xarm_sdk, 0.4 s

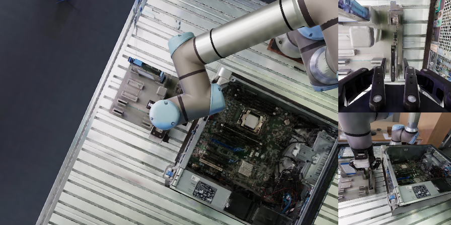R 427 -302 123, -6 0 -100, 1 100 0, 32. Camera 481 -278 1494, -4 -2 -100, -40 92 0
arm.set_servo_cartesian([427.2, -301.6, 122.9, -179.9, -3.6, 179.2])
arm.set_gripper_position(312)

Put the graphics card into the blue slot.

arm.set_servo_cartesian([425.7, -301.6, 115.0, -180.1, -3.7, 179.1])
arm.set_gripper_position(314)
